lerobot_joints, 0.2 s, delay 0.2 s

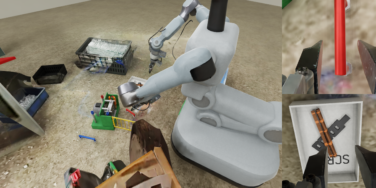R joints 31 37 -102 103 -46 26 -39, 432 -264 239, 17 2 -99, -11 99 0, 28. L joints 6 -65 91 -91 -103 -4 -66, 411 103 92, 54 12 -83, -20 -94 -27, 33. Camera -36 773 1090, 34 -62 -71, -88 -48 0
{"right_j1.pos": 31.3, "right_j2.pos": 37.3, "right_j3.pos": -101.7, "right_j4.pos": 102.6, "right_j5.pos": -45.5, "right_j6.pos": 25.7, "right_j7.pos": -38.7, "right_grip.pos": 28, "left_j1.pos": 6.4, "left_j2.pos": -65.3, "left_j3.pos": 91.2, "left_j4.pos": -91.3, "left_j5.pos": -103.5, "left_j6.pos": -3.9, "left_j7.pos": -66.1, "left_grip.pos": 33}

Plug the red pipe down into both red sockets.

{"right_j1.pos": 31.3, "right_j2.pos": 37.3, "right_j3.pos": -101.7, "right_j4.pos": 102.6, "right_j5.pos": -45.5, "right_j6.pos": 25.7, "right_j7.pos": -38.7, "right_grip.pos": 27, "left_j1.pos": 7.2, "left_j2.pos": -66.1, "left_j3.pos": 91.1, "left_j4.pos": -90.3, "left_j5.pos": -103.8, "left_j6.pos": -4.0, "left_j7.pos": -66.4, "left_grip.pos": 32}
